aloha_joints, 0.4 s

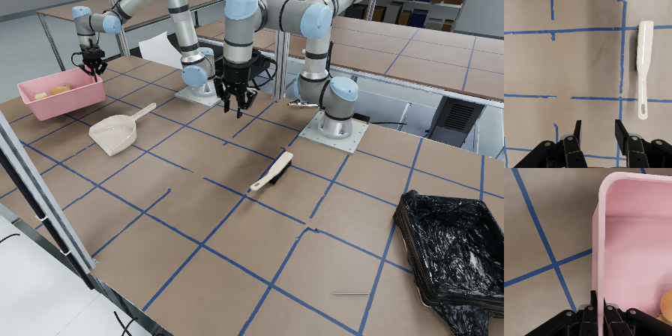R joints 26 -82 114 -128 -85 -134, 368 -763 123, 11 -3 -99, 93 -34 12, 4. L joints -94 -93 -92 -83 83 -185, 506 173 299, 0 -13 -99, -1 99 -13, 45. Camera 1158 643 763, -64 -40 -65, -53 85 0
[-1.643, -1.625, -1.605, -1.457, 1.457, -3.232, 0.51, 0.461, -1.431, 1.997, -2.236, -1.488, -2.332, 0.05]

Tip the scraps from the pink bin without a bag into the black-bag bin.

[-1.643, -1.625, -1.605, -1.458, 1.457, -3.232, 0.52, 0.793, -1.442, 1.936, -2.147, -1.466, -2.540, 0.00]
